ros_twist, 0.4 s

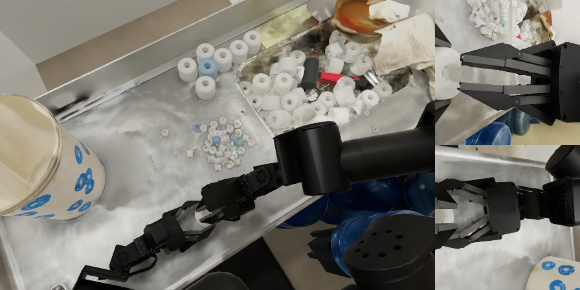R 240 -85 209, 11 70 -70, 99 -16 0, 17. L 240 -80 157, -2 -94 -34, -100 2 0, 56. Camera 170 -73 880, 28 -17 -94, -52 -85 0

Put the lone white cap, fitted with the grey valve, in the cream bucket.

right_twist: {linear: {x: 0.002, y: -0.001, z: -0.011}, angular: {x: 0.00, y: 0.00, z: 0.00}}
right_gripper: {position: 0.010}
left_twist: {linear: {x: 0.000, y: 0.000, z: 0.000}, angular: {x: 0.00, y: 0.00, z: 0.00}}
left_gripper: {position: 0.040}
